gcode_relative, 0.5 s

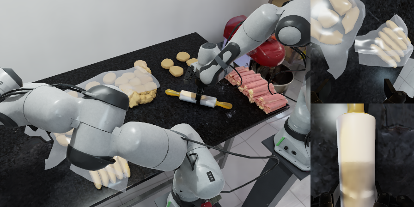R 455 -98 35, 1 0 -100, 65 -76 1, 59. L 463 701 229, -20 -30 -93, -78 -54 33, 88. Camera -327 629 1057, 61 -34 -72, -49 -87 0

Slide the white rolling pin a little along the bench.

T1 G91 G1 X0.2 Y-0.1 Z-0.1 A0.0 B0.0 C0.0 S18.4
T2 G91 G1 X0.0 Y0.0 Z0.0 A0.0 B0.0 C0.0 S88.4
